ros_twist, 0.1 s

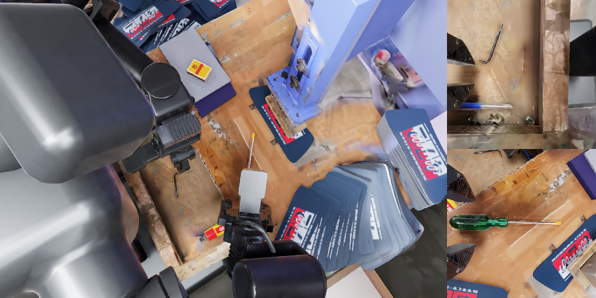R 226 -142 60, 26 32 -91, 77 -63 0, 57. L 149 56 -69, -9 2 -100, 7 100 1, 25. Camera 135 -197 957, 13 21 -97, 85 -52 0

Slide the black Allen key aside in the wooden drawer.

right_twist: {linear: {x: 0.000, y: 0.000, z: 0.000}, angular: {x: 0.00, y: 0.00, z: 0.00}}
right_gripper: {position: 0.057}
left_twist: {linear: {x: -0.052, y: -0.105, z: -0.030}, angular: {x: -0.07, y: -0.16, z: -0.07}}
left_gripper: {position: 0.025}
